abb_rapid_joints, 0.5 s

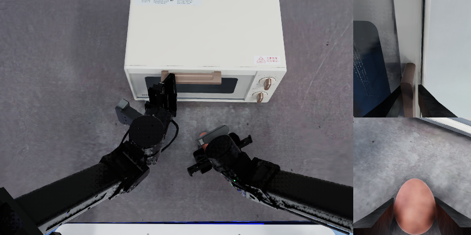R joints 51 93 39 6 17 16, 280 -39 22, 60 32 -73, 46 -89 0, 43. L joints -44 89 40 43 -27 -94, 377 51 189, 95 -27 -12, 12 -3 99, 18. Camera 43 28 831, 36 2 -93, 0 -100 -2
T_ROB_R: MoveAbsJ [50.6,93.5,39.4,5.7,16.7,15.8], vmax, fine, tool0;
T_ROB_R: g_MoveTo 43.5;
T_ROB_L: MoveAbsJ [-44.5,88.5,40.1,42.7,-27.2,-93.8], vmax, fine, tool0;
T_ROB_L: g_MoveTo 17.9;

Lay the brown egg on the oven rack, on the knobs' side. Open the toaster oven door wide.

T_ROB_R: MoveAbsJ [50.6,93.5,39.3,6.2,16.7,15.8], vmax, fine, tool0;
T_ROB_R: g_MoveTo 33.5;
T_ROB_L: MoveAbsJ [-44.5,88.6,40.1,42.3,-27.2,-93.8], vmax, fine, tool0;
T_ROB_L: g_MoveTo 4.3;
